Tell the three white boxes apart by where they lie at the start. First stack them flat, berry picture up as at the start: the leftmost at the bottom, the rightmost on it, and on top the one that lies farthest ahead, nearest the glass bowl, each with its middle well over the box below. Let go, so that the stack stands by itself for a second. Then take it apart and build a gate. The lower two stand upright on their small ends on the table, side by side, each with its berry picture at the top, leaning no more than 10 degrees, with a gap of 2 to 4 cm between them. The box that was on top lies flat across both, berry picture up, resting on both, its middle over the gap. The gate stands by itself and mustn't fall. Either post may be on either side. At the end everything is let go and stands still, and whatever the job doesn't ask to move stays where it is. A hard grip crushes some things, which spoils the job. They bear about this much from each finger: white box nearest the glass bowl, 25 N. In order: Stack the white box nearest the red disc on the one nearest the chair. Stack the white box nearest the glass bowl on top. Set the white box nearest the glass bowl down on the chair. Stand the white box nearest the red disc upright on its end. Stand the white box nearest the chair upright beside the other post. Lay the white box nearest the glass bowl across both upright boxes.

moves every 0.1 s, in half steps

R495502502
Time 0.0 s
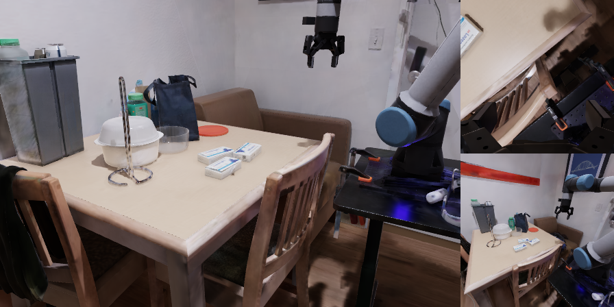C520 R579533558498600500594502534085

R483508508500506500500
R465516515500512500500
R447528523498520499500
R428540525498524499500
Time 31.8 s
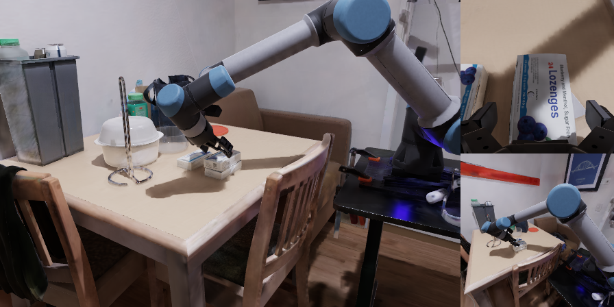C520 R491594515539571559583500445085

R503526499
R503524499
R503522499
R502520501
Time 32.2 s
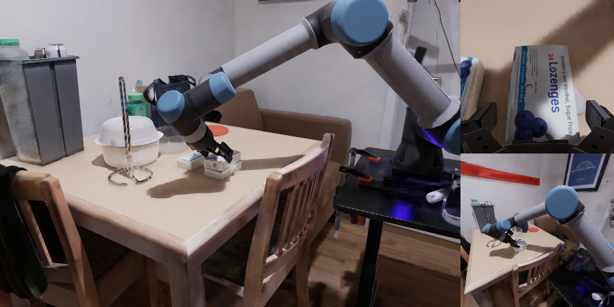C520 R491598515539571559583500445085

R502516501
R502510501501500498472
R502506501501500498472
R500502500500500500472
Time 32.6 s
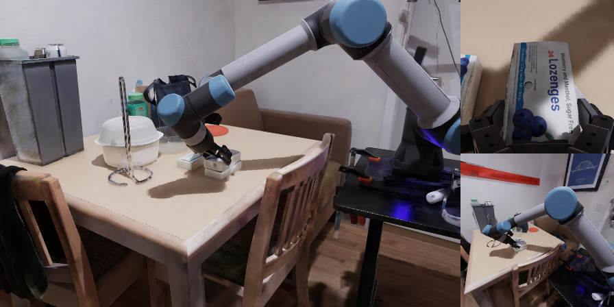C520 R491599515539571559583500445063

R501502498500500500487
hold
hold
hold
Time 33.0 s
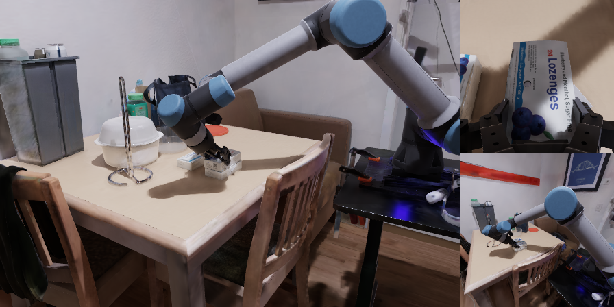C520 R492600515539570559583500445056

hold
R500488500
R500476500
R498466499
R498462499
R497472501
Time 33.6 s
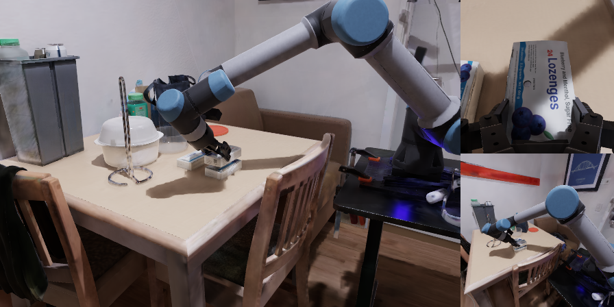C520 R492596515540570559583499445056

R497482501
R496490500
R496490500
R496490500
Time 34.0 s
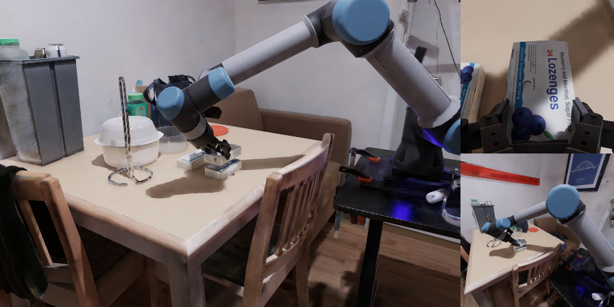C520 R492595515540570559583499445056

R498492499
R500496500
hold
hold
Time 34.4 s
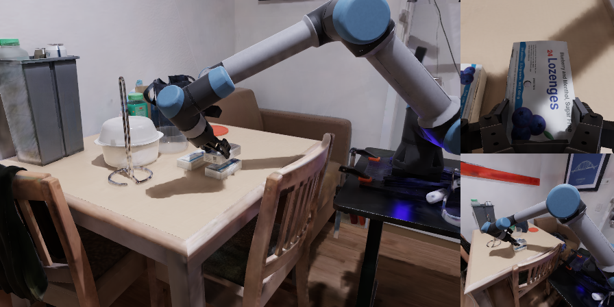C520 R491594515539570559583500445056

hold
R501490492487496505500
R503482484474494509500
R502480486474494509500
R505484485475494507500
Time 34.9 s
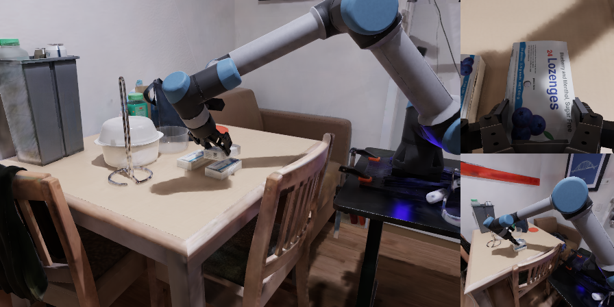C520 R492591513535578551585497447056

R505484483474492509500
R505484483474492509500
R505484483474494509500
R507484479474492509500
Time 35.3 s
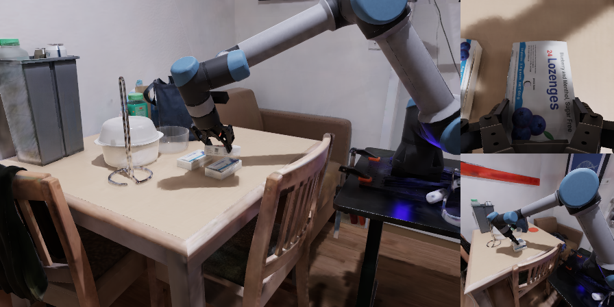C520 R492588509527588538588493453056

R507486479474494509500
R509486480474492509500
R510488478472492510500
R511488481475492507500
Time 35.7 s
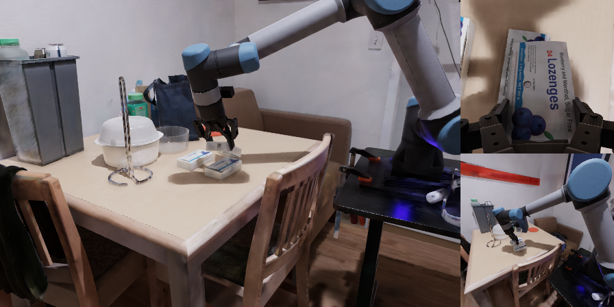C520 R494585505521594525590491458056

R511490481473494508500
R513490480470492509500
R511492485474494509500
R515494487474492509500
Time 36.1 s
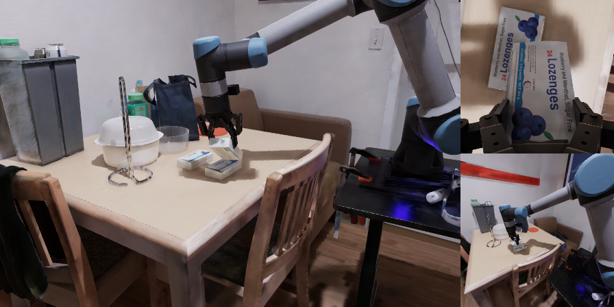C520 R496583501514599508593489464056

R518496488470492509500
R525496487462488512500
R524496491461490514500
R528500497461490514500
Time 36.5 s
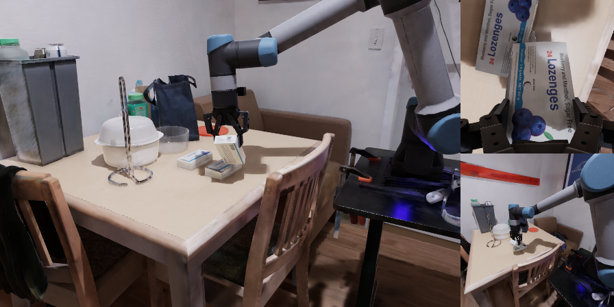C520 R500582499507599486596489473056

R528502501461490514500
R530506506462490512500
R529508508462490512500
R519508506475494507500
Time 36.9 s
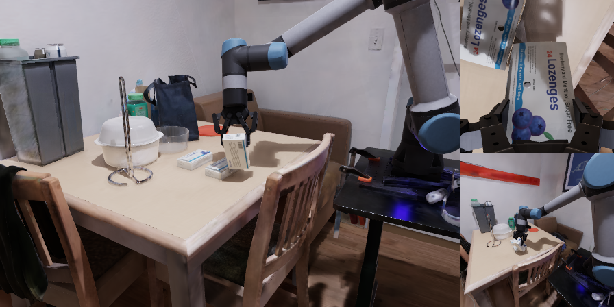C520 R505583500501593463598491481056

R519510506477492507500
R520512509472492510500
R520510509474492509500
R518510508474494509500
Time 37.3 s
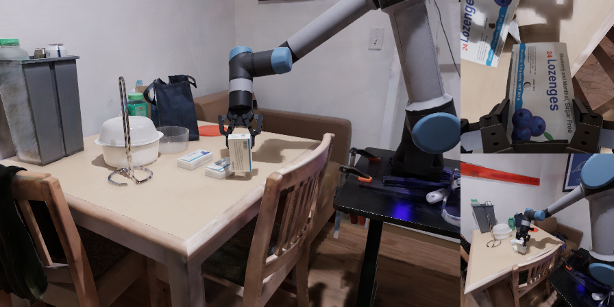C520 R508584501498586449599494487056

R520514509472492510500
R516514509474494509500
R515516506473494508500
R517520505471492507500
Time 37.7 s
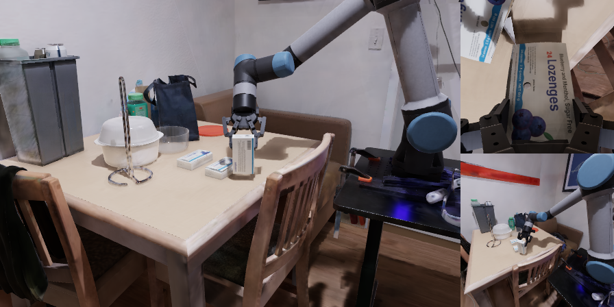C520 R510585503496576435600499492056

R515528506475494507500
R507530503490496502500
R504528500
R504522500
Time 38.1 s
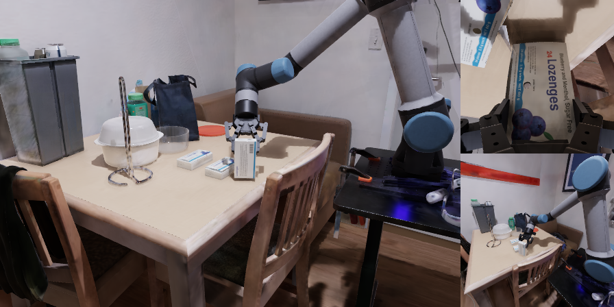C520 R511589503496571430600501495056

R503516499
R503514499
R503512499
R503510499
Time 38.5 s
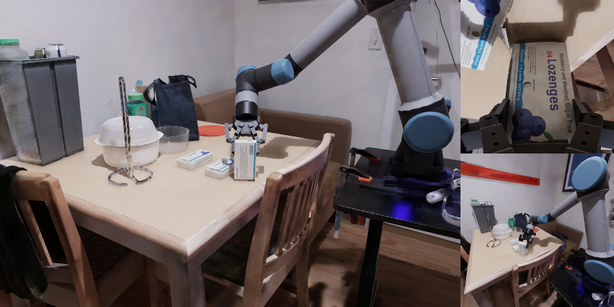C520 R511590503496571430600501495056

R503510499499500497528
R503510499499500497528
R503506499498500499528
R502502501500500500516
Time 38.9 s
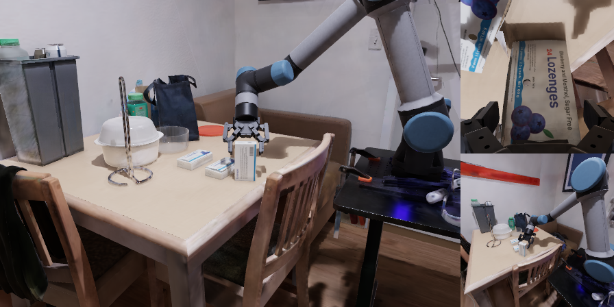C520 R512591503496571429600500495083

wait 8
R500500500
hold
hold
hold
R501492507
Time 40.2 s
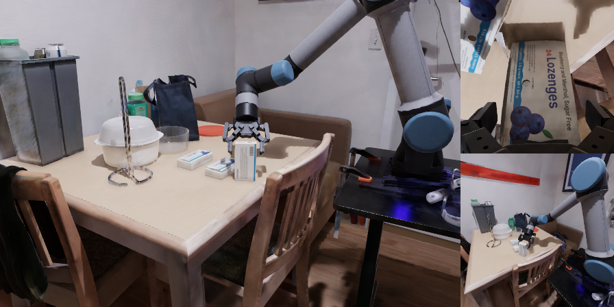C520 R512591503496571430600500495085

R500484515
R501476522
R500474526
R500472526
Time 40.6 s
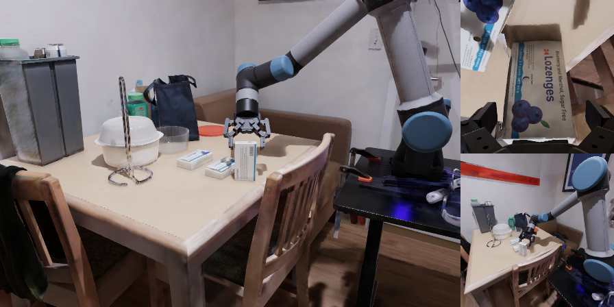C520 R512587507497571429600499495085

R498472525
R498472525
R500472526
R498478519
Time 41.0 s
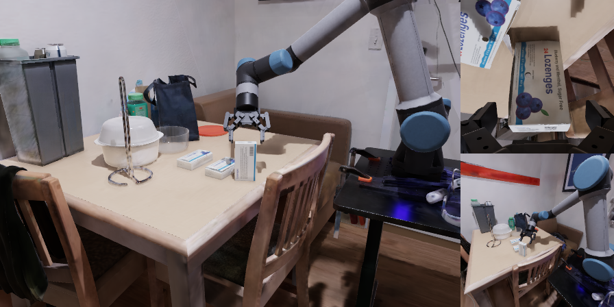C520 R513583511497570429600499495085

R498476510
R496474505
R498476506
R498486504
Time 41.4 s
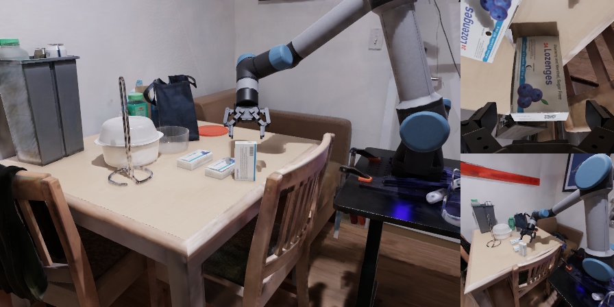C520 R513580511497571429600500495085

R498494504
R497496503
R497496503
R498496504
R499496502
hold
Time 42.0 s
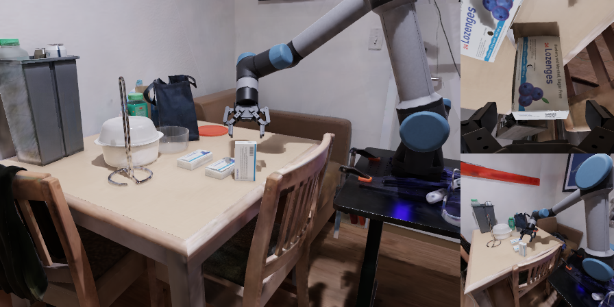C520 R512580512496571429600500495085

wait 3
R497504503500504500500
R488516508501510498500
R474532515503518499500
R464546522503528499500
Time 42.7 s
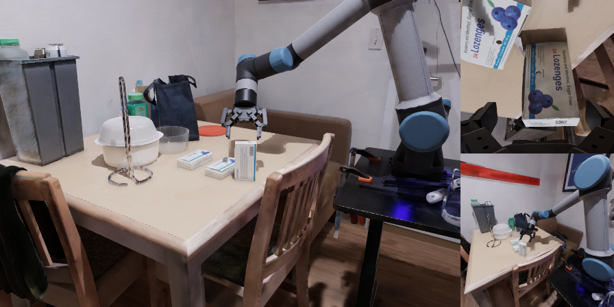C520 R510581513493572431599500489085

R460556526503534499500
R459560528501538498500
R461560529499540497500
R466554527496540498500
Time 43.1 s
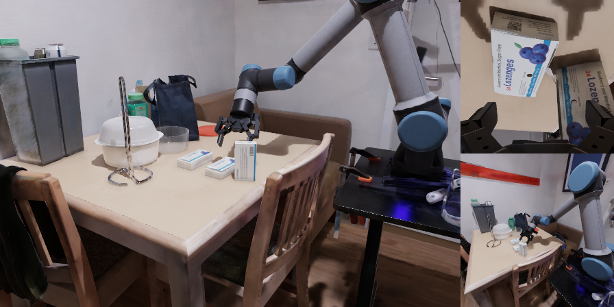C520 R501592519475573436593501464085

R473546523496538500500
R479538517496532500500
R487530514496524500500
R494522508496514498500
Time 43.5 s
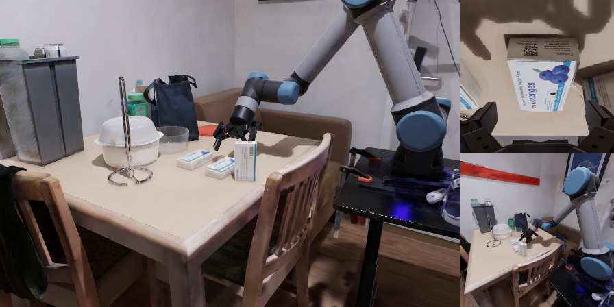C520 R497597523462571441585501447085

R501514503496506498500
R503510497
R503508497
R503510497
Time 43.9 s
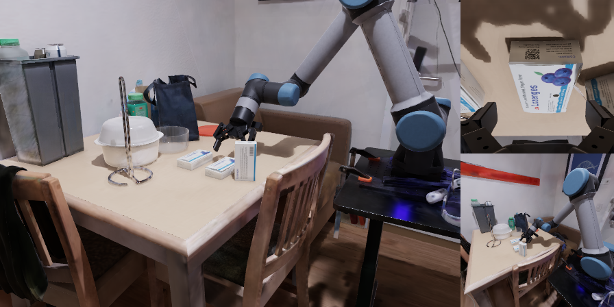C520 R496597523461571441584501446085

R503510497
R503506497
hold
hold
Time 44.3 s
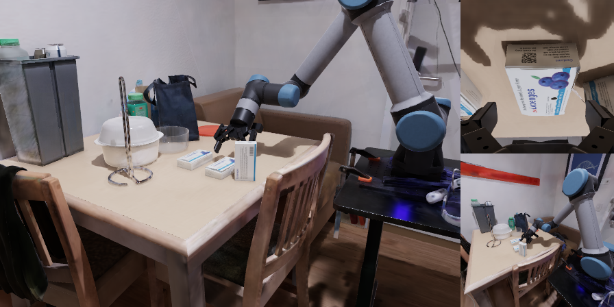C520 R497598523462571441584500446085

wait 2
R500512500
R500522500
R502528501
R503526499
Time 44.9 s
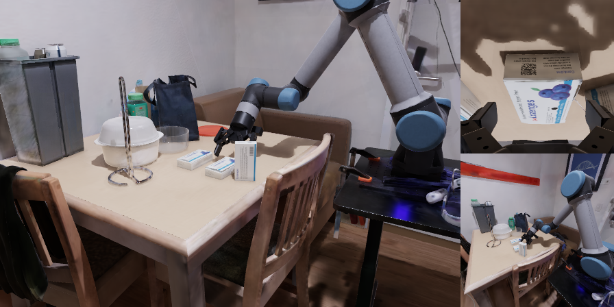C520 R497601523462571441584500446085

R503524499
R501522498
R500518500
R500516500
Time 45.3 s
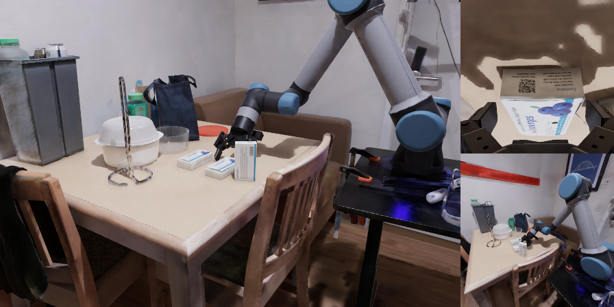C520 R497605523462571441584500445085

R501512498
R501506498500500500472
R500502500500500500472
R500500500500500500473
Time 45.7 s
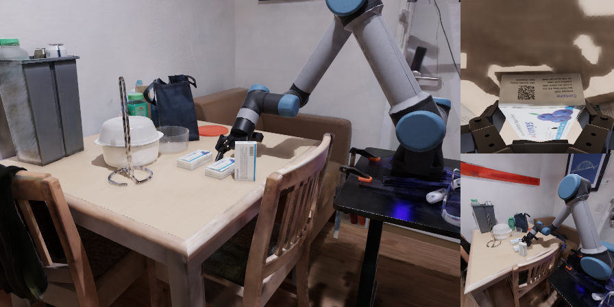C520 R497607523462571441584500445063

R500500500500500500488
hold
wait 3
R500488500
R500476500
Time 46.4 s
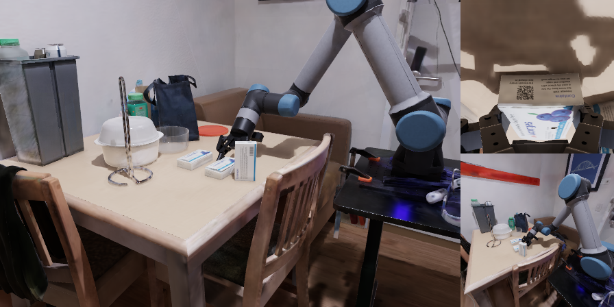C520 R497606523462571440584499445057

R500466500
R499464502
R497474501
R497486503
